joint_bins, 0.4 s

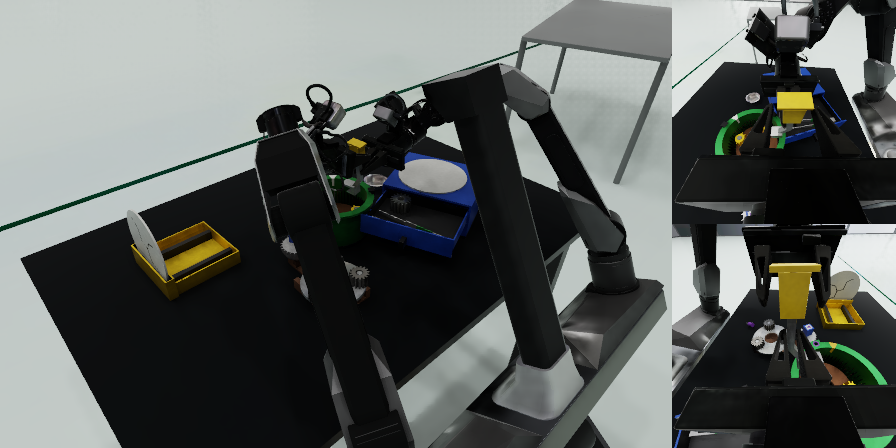R joints 27 105 -94 10 61 -47, 391 -11 213, -9 98 -15, 100 9 0, 10. L joints -33 99 -92 8 -48 38, 391 5 257, 6 -97 -23, -100 -7 1, 47. Camera -218 593 694, 61 -53 -59, -66 -75 0

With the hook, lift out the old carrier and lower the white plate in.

128 128 128 128 128 128 0 128 129 126 131 127 129 0
